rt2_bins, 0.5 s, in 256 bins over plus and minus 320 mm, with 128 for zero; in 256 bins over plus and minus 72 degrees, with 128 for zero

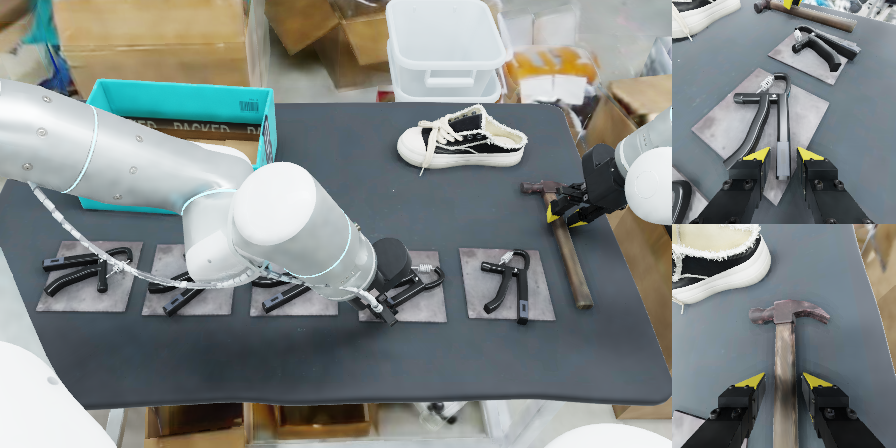R 830 -470 23, 24 28 -93, -1 -96 -29, 43. L 639 -112 22, 23 -37 -90, -85 -52 0, 31. Camera 141 -4 849, 63 -3 -77, -2 -100 2

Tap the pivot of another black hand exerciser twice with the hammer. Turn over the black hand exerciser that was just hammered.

0 128 129 128 128 128 128 255 128 128 128 128 127 129 255
